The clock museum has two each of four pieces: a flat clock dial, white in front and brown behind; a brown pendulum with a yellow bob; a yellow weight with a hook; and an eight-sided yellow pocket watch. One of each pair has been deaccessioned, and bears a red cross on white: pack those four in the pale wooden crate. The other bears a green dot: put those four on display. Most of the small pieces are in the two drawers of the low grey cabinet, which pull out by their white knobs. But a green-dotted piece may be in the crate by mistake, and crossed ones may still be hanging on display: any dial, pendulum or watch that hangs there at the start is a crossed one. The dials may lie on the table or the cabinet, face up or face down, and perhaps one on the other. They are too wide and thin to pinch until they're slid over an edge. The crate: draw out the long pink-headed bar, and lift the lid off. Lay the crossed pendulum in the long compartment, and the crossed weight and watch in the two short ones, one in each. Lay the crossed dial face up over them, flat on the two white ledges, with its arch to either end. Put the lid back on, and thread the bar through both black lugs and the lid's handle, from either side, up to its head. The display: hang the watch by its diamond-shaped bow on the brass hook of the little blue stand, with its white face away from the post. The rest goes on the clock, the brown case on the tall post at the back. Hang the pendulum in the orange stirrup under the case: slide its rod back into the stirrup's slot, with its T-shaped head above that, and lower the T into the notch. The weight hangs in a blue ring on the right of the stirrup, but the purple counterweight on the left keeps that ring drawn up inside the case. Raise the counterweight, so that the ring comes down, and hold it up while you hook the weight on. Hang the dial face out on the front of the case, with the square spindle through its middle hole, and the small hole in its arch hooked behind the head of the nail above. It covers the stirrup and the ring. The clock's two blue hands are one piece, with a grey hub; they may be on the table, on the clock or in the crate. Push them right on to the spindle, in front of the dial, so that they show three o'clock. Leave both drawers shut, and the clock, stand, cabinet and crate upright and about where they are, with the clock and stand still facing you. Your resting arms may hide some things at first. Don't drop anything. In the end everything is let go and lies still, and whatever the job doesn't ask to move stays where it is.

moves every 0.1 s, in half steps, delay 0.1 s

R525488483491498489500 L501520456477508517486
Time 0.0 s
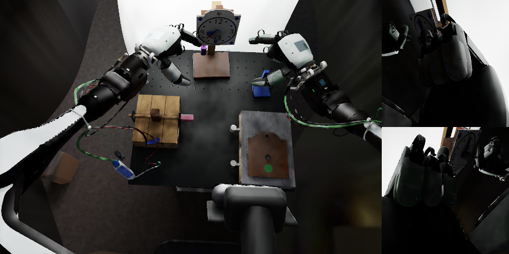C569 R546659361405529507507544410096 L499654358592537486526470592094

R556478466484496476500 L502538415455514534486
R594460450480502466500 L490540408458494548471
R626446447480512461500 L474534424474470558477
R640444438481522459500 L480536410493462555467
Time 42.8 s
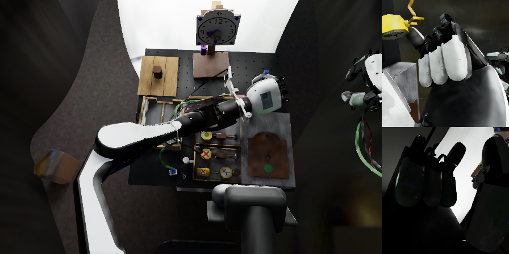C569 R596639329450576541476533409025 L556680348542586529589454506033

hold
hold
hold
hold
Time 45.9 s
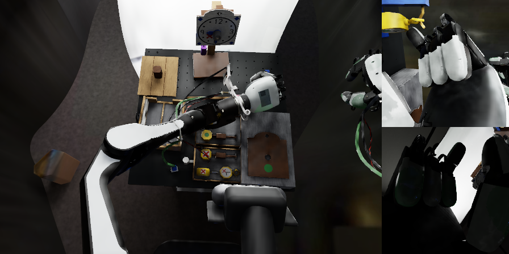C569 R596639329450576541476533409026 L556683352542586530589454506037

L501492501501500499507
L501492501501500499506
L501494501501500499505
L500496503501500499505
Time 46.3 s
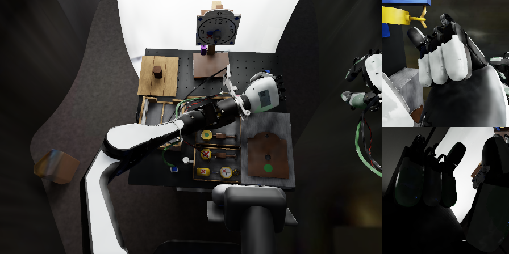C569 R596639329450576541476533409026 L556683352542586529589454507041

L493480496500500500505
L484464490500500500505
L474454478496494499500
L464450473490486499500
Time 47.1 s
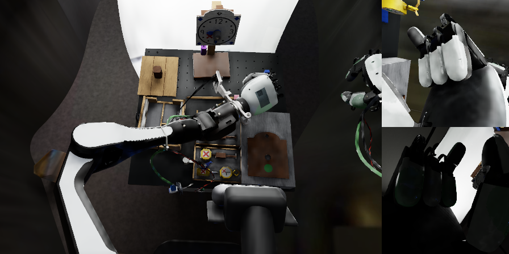C569 R596639329450576541476533409026 L547675343536590525585457531041

L468484427467468499496
L467484422466464497500
L463486413462456496500
L457492407459450496500
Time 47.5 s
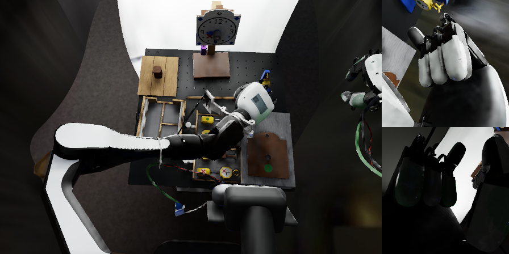C569 R596639329450576541476533409026 L539676330530595510573470562041

L454500404456446496495
L453508403455444497495
L450516406456444502493
L453520408456446502495
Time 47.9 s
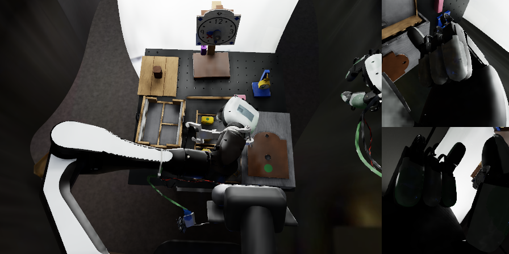C569 R596639329450576541476533409026 L527679311531595490540497591038

L467516431467460499495
L476510453480472500500
L489504480492486500500
L497500494
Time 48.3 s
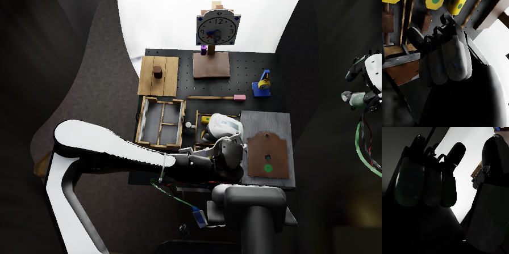C569 R596639329450576541476533409026 L520683299535591479515517597033

L503496500
L503496500
L504496501
L504498501
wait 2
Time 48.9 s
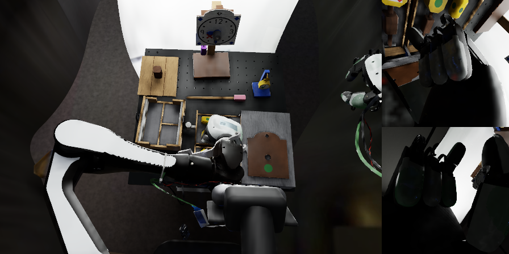C569 R596639329450576541476533409026 L520683298535591478514518597033

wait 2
R477512492499484487500 L472480514506498497500
R452524483496468473500 L445462527511498494500
R422542474493448462506 L410440546520494491500
R404548470491436458506 L386432559523488491500
R397554465491438455507 L372428562523486491500
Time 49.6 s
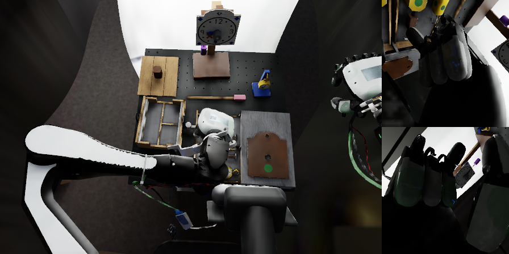C569 R587643326458586529504534406026 L513675303540591485516509598033

R392554464493446459507 L369426562523486491500
R388556463494426463508 L367424560523486491500
R382558460491406472507 L365424560523484491500
R387558461496410473507 L365424560524484490500
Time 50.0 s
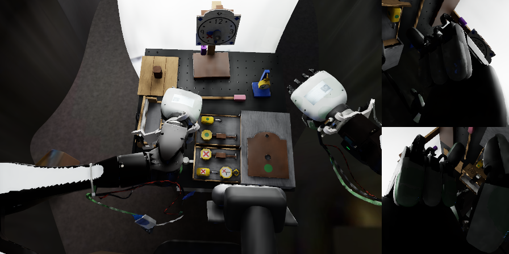C569 R568652320475596511554523419030 L494662313547588500512493599033

R395556467503426472507 L363424559524484490500
R388558463504428476508 L363426556523484489500
R381560458504422479507 L365426557523484489500
R377562454504418484508 L365426557524484490500
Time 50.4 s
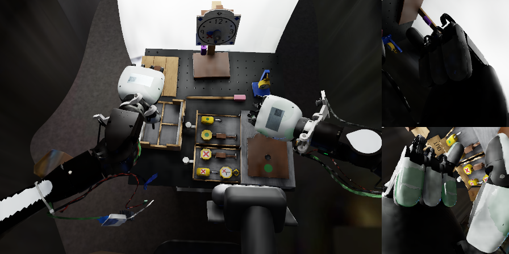C569 R550662314491599506590511457033 L474648324553583515507478597033

R380562457506416489507 L369426556524486490500
R378564453504418493508 L394444542517488491500
R375566453506418494507 L420458530511490491500
R378562453506424497508 L455478514506494494500
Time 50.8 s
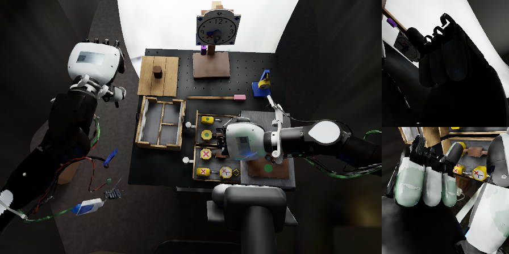C569 R530672307496599510599503510037 L454636333556577529499465594033

R385556454506430500507 L483490506
R413540462501450501506 L494498500
R439528471499468501506
R467514485500484503505
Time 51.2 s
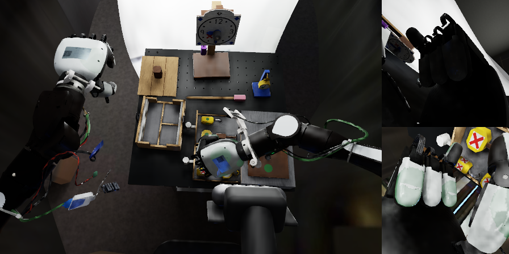C569 R513681301492599512588501547039 L450634334557576532497463593033

R486508494500494500505
R497504497
hold
hold
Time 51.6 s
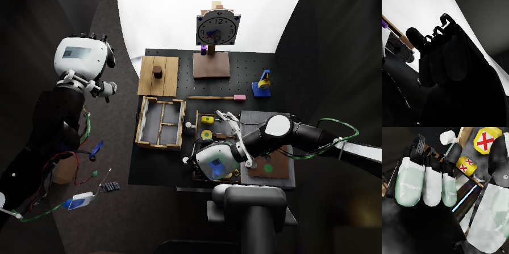C569 R511682300491599512586501551040 L450634334557576532497463593033

hold
R500512500497496494500
R501524501494492492500
R497518503497494494500
R496516501497494494500
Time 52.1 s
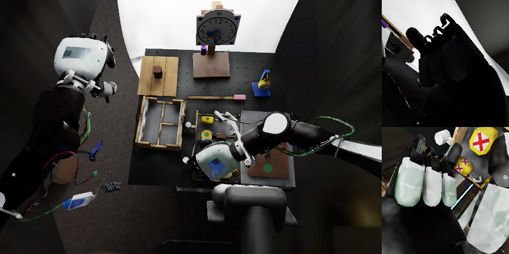C569 R511685300495599510585499553040 L450634334557576532497463593033

R497518500496494493500
R497518500496494493500
R496516501496494493500
R496512499496496496500
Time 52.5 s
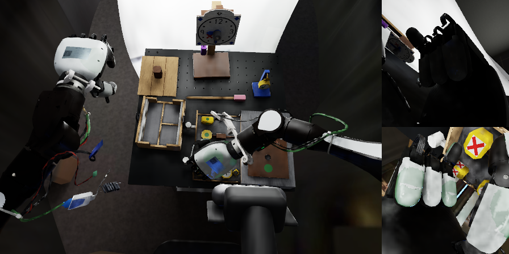C569 R511688300499600507583497556040 L450634334557576532497463593033

R496512499496496496500
R497514500496494496500
R497510500499496496500
R497506500500498497460
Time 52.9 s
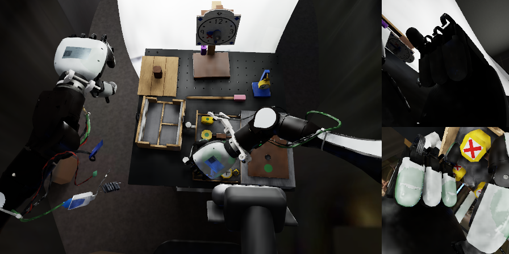C569 R511690300502600505581496558040 L450634334557576532497463593033

R497502497499498499460
R499502499500500500471
R500502500500500500471
R499502499500500500471
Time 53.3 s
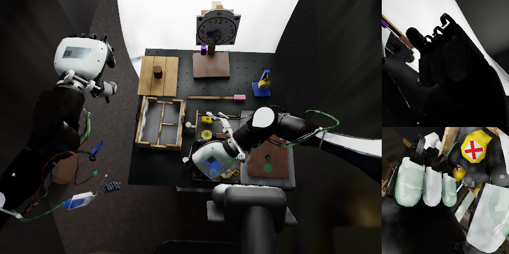C569 R511690300503600505581495559033 L450634334557576532497463593033

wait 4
R500482500
R500464500
R485440513
R469422531504498501490
R437414556509496503490
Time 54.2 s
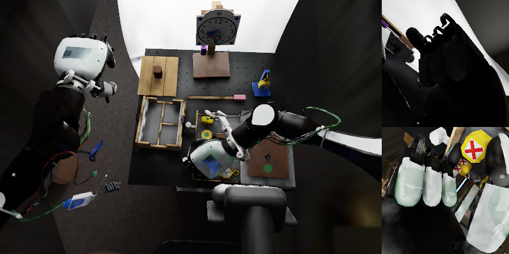C569 R510685300505600503581494559033 L450634334557576532497463593033

R413414568511494503490
R392426576513492504490
R382440574511490503490
R382468569510490501490
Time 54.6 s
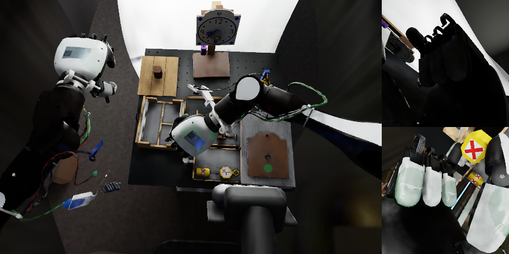C569 R497672314505599509580491559033 L450634334557576532497463593033

R382488563510490501490
R393508552506490500490
R401520543504490499490
R422530527503492500490
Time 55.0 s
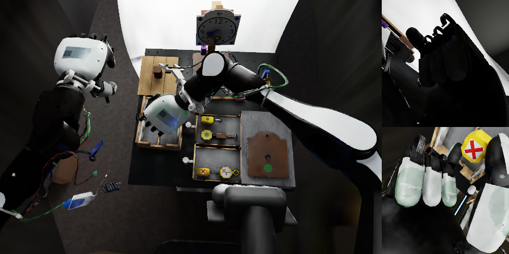C569 R480671329504599516578487562033 L450634334557576532497463593033

R438540512
R460538497
R476532493
R487514493
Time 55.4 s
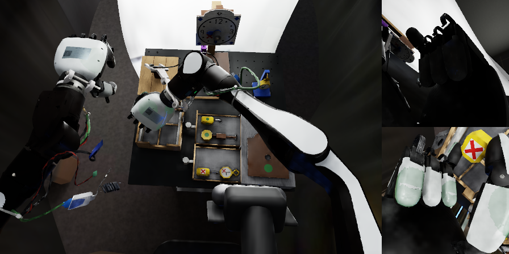C569 R471678332504598517576486563033 L450634334557576532497463593033

R494502497
R499492501
R500492503
R501492504
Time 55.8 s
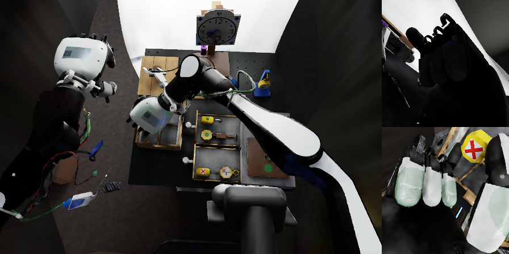C569 R470680331504599516576486564033 L450634334557576532497463593033

R500494503
hold
hold
hold
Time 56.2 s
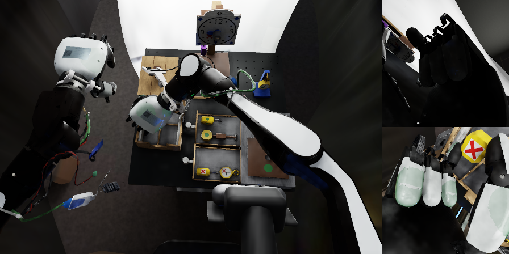C569 R470679331504599517576486564033 L450634334557576532497463593033

hold
R504508501499504499490
R506514503497508497490
R506520503496510499490
R504520501496508499490
R504520499496504499490
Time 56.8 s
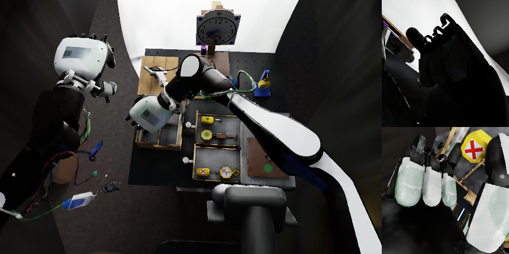C569 R470680332504599515578487561033 L450634334557576532497463593033

R503524497
R504530496
R506528494
R504524493
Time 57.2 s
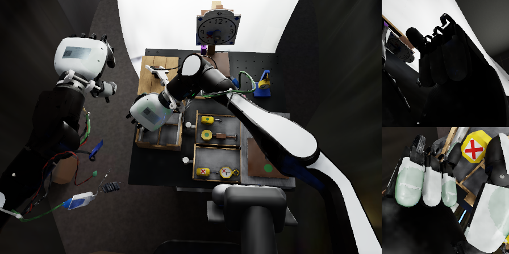C569 R470681333504599514579489560033 L450634334557576532497463593033

R504520493
R506520491
R504518490
R506518491
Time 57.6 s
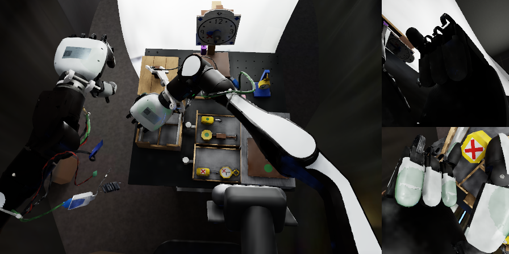C569 R471682333504599514580488559033 L450634334557576532497463593033

R504516493
R504514493
R503512491
R504510493
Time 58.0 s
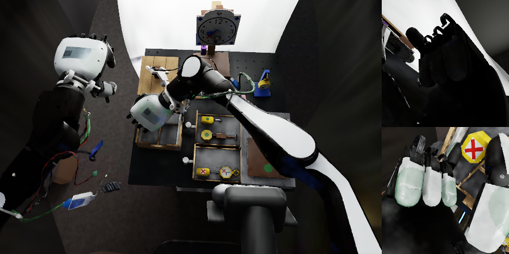C569 R471682334504599515580488559033 L450634334557576532497463593033

R504510493
R504490493
R504470493
R503448497500502503490
R497426509506504508490
R497426511507514518490
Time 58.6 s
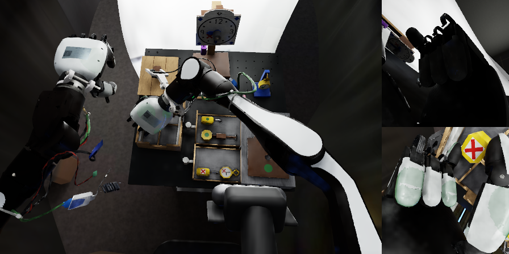C569 R472681331507599513580486559033 L450634334557576532497463593033

R494438511511522528490
R501452510512538534490
R511462511510550535490
R516464515510564535490
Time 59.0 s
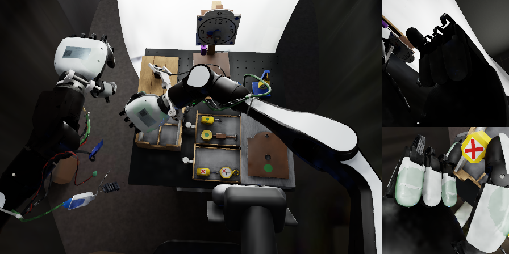C569 R468672330492598518590499544033 L450634334557576532497463593033

R516464518507572535490
R514472514504580527490
R514484508497586517490
R506490503499588507490
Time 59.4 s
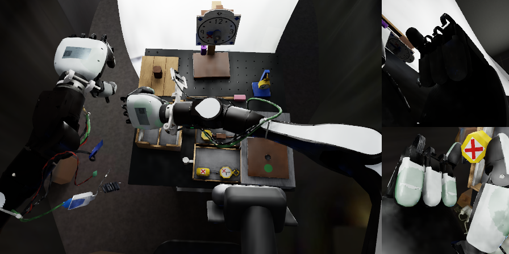C569 R470669332484595528599517498033 L450634334557576532497463593033

R491492497500590500490
R483498489499592490490
R474500483498592484490
R465498479500584483490
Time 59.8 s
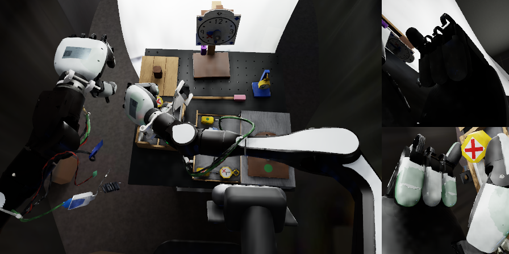C569 R475672335504595530582514445033 L450634334557576532497463593033

R456492476503574483490
R450496476504552487490
R452502478504536493490
R462510482503516497490
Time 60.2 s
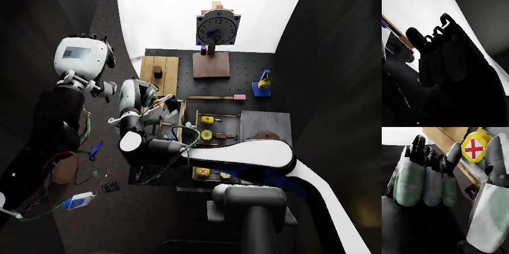C569 R474675334528593523549507413033 L450634334557576532497463593033

R473514485
R484504493
R492492503
R496484507
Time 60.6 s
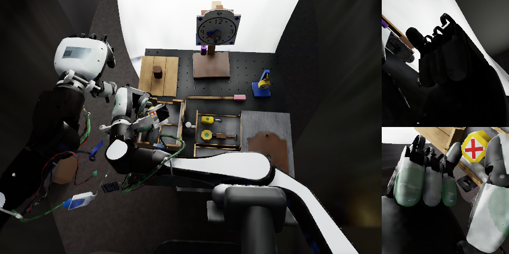C569 R470680331530593521546505411033 L450634334557576532497463593033

R494480509
R494480509
R497480509
R496484507
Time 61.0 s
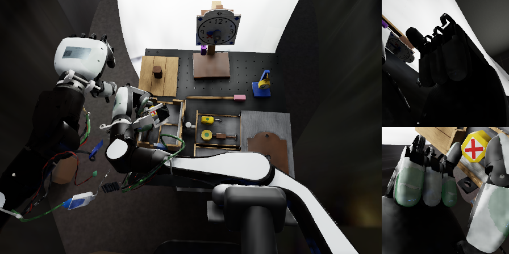C569 R470679332530593521545506411033 L450634334557576532497463593033

R499490504
R499496501
hold
hold
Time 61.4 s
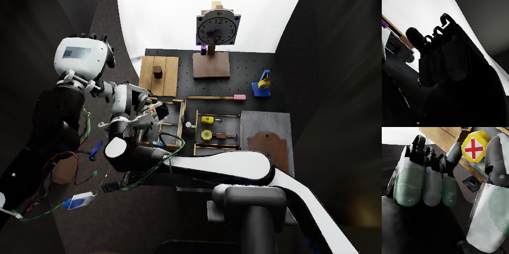C569 R470678332530593522545507411033 L450634334557576532497463593033

hold
R500506500501502499490
R500512503501502496490
R499518501503500494490
R497518497
R497520494
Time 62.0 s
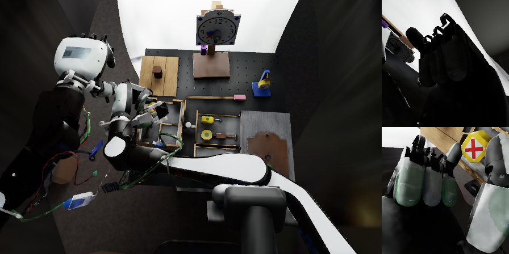C569 R470679333532592523543508410033 L450634334557576532497463593033

R496518496
R499516499
R500510497
R499504496
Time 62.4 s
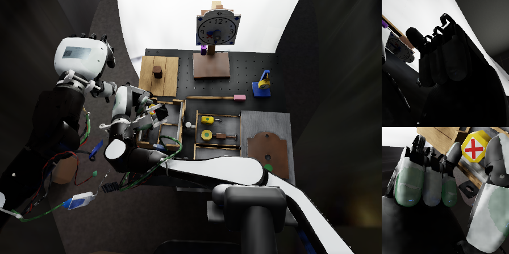C569 R470681333532592524544508410033 L450634334557576532497463593033

R499502499
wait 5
R500502500500500500517
R500500500500500500517
R500500500500500500513
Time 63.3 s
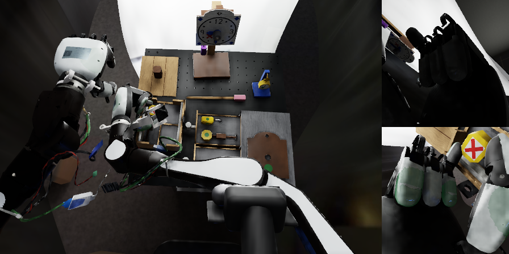C569 R470682333532592524544507411034 L450634334557576532497463593033

R500500500500500500508
R500500500500500500506
R500500500500500500505
R500500500500500500505
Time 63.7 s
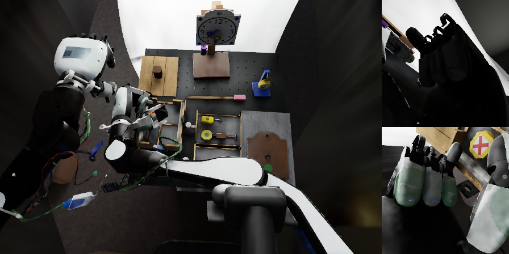C569 R470682333532592524544507411038 L450634334557576532497463593033

R500500500500500500505
R499478499
R499458499
R503442489500502506500
R508436483499504510500
R531452460494510520500
